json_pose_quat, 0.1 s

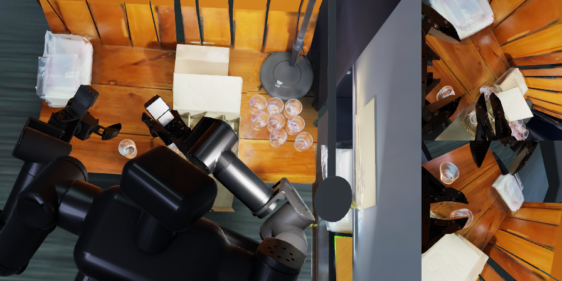R 326 215 134, 31 64 -70, 90 -43 1, 4. L 271 327 161, 55 -16 -82, -28 -96 0, 82. Camera 14 -108 1620, 20 8 -98, 39 -92 0
{"right": {"position": [0.326, 0.215, 0.134], "rotation": [0.203, -0.779, -0.496, -0.326], "gripper": 0.004}, "left": {"position": [0.271, 0.327, 0.161], "rotation": [0.043, 0.945, -0.132, 0.297], "gripper": 0.082}}

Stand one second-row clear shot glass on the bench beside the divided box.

{"right": {"position": [0.318, 0.230, 0.112], "rotation": [0.204, -0.780, -0.497, -0.321], "gripper": 0.000}}
